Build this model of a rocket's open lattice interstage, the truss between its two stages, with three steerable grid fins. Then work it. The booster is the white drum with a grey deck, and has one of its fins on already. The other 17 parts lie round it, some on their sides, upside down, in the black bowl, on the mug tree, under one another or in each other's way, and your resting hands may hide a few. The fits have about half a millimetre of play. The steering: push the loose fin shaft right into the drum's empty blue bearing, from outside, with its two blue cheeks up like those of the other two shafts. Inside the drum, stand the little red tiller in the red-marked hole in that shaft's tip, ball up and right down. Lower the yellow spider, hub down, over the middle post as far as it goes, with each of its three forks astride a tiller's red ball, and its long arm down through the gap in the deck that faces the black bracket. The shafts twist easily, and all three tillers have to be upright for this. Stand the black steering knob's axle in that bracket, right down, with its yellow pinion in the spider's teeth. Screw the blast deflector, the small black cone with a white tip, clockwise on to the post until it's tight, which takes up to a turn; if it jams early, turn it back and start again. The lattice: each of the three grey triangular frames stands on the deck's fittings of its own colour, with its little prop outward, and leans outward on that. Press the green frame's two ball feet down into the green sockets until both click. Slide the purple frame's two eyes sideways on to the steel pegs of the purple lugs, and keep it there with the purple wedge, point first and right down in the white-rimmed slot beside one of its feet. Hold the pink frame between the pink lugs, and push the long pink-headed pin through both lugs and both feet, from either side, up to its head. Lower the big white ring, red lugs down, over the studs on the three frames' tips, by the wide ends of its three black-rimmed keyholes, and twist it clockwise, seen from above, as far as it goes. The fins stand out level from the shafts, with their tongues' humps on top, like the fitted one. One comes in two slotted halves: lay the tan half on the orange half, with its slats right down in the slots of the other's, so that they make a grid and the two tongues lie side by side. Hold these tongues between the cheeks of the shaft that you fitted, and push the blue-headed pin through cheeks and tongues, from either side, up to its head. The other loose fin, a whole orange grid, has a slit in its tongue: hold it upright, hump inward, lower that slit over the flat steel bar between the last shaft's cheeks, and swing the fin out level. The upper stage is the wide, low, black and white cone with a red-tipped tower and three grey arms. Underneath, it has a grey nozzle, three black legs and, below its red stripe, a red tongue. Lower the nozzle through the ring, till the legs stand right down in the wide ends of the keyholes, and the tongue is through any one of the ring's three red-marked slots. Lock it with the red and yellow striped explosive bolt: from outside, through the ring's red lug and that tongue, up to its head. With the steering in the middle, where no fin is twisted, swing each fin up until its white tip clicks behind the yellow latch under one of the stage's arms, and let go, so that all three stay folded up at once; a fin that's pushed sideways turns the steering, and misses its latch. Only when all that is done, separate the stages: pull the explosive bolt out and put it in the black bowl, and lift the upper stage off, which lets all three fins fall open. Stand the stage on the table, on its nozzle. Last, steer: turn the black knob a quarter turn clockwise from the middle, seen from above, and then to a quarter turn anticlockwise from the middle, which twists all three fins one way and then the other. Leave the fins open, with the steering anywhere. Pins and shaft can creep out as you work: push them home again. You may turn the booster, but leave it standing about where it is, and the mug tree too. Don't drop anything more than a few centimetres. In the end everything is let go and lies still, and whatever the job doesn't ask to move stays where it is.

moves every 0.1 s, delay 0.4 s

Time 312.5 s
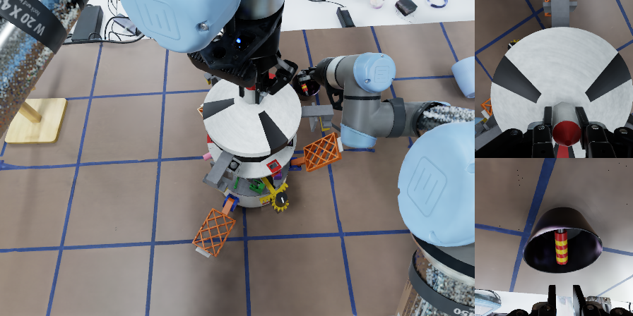C565 R545677410474572564407499464020 L504605335500600500412500547027

R553476501 L410488512500478500490
R549475495499497499500 L400495513500476500490
R545475489499495499500 L394501513500476500490
R531474472498489497505 L392510513500476500490
R519473458497484496505 L391517514501476500490
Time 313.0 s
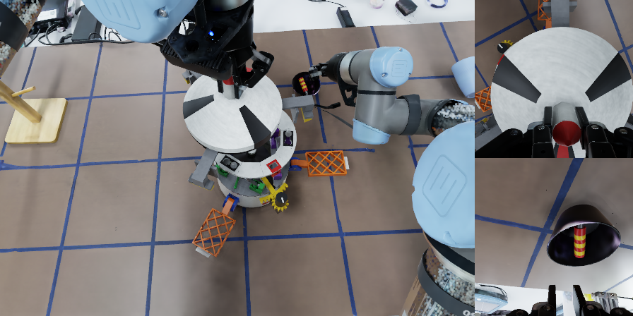C565 R554673410474572564407499464020 L493602337500600499407500537027

R500474436496478495510 L393526513501477500490
R485475419495473494510 L394532513501477500490
R472479407494471493511 L397540513500478500490
R462482400494469493510 L399546512500479500490
R456487396494469492510 L403554512500480500490
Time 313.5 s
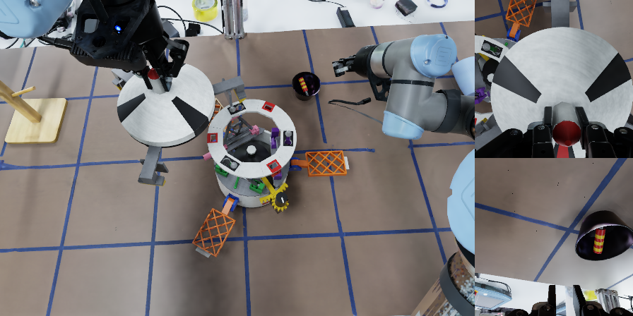C565 R565665405471574561410501456022 L461603341500600499401500513027

R451491395494469492509 L407560511500480500490
R447495394494469493507 L413567511500482500490
R446497394494470493506 L418572510500482500490
R445500395494470493500 L430573508500485500490
R445502395494470493500 L440573507500488500490
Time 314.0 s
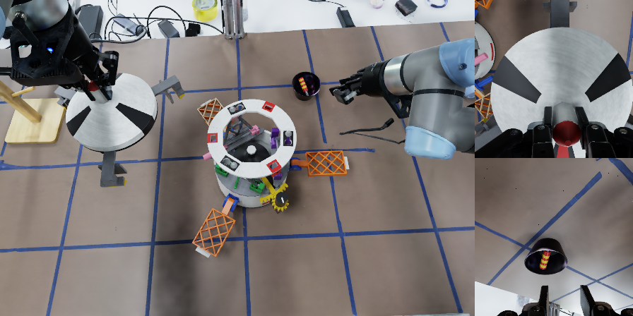C565 R558659378460579546427504431035 L430616345500600499400500490027

R445506395494470493500 L454567505500491500490
R444508395494470493500 L465562503500494500490
R447510400494472493500 L476555502500496500490
R449511405494474493500 L485550501
R459511423496480495500 L491546500
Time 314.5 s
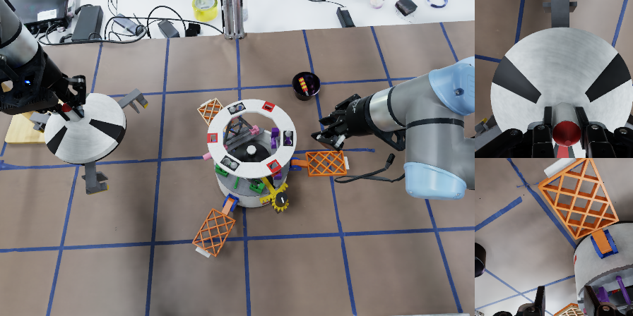C565 R542657346455585528453504412041 L407637347500600499404499473027

R468510440497485496500 L495543500
R480507461498491498500 L497542499
R488505476499494499500 L499541499
R494503487499497499500 L499535499
R497502493 L500528499
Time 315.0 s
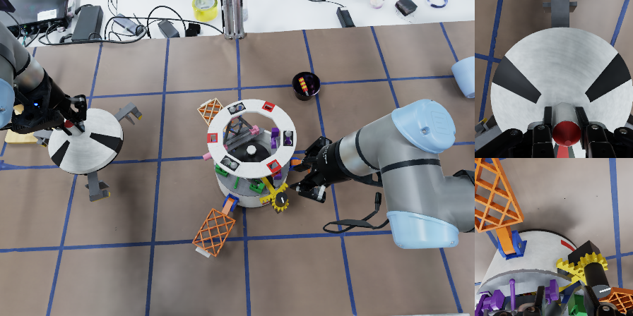C565 R528660319456589512477501403041 L400652348500600499405499469027

R499501497 L500521500
L500516500
L500512500
L500509499
L500506499
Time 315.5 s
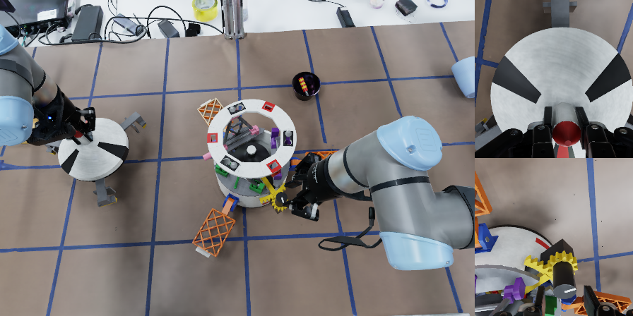C565 R523661309457590507485500401041 L399664348500600499405499469027

L500504499
L500503499
hold
hold
hold
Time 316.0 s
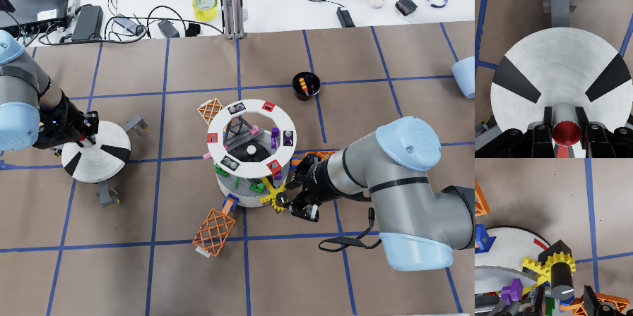C565 R523662309457590506485500401041 L399667348500600499405499469027

L500501499500500500516
L500501499500500500516
L500501499500500500516
L500501499500500500516
L500500499500500500513
